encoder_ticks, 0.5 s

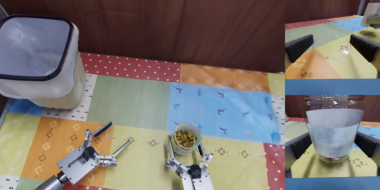R joints 101 -88 -129 -69 -74 32 90, 543 -143 58, 96 7 -27, 7 -100 1, 83. L joints -91 -92 110 -70 -89 27 97, 569 65 37, 64 -71 -29, -74 -67 4, 86. Camera 389 9 721, 42 -4 -91, -5 -100 2
3194,1044,579,1260,1210,2408,3072,83,1013,997,3294,1257,1040,2351,3150,86

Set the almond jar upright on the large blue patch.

3180,1103,608,1136,1476,2274,2830,78,1056,1065,3249,1230,840,2508,2800,80
